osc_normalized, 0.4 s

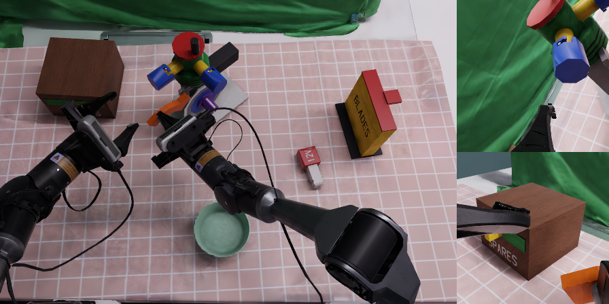R 375 123 173, 73 66 -19, 68 -73 4, 0. L 353 190 237, 81 -53 -25, -52 -47 -71, 61. Camera 10 -3 912, 37 -1 -93, 1 -100 1

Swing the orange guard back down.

[0.020, -0.017, -0.173, -0.338, -0.248, 0.093, 1.00, 0.000, 0.000, 0.000, 0.000, 0.000, 0.000, -0.25]
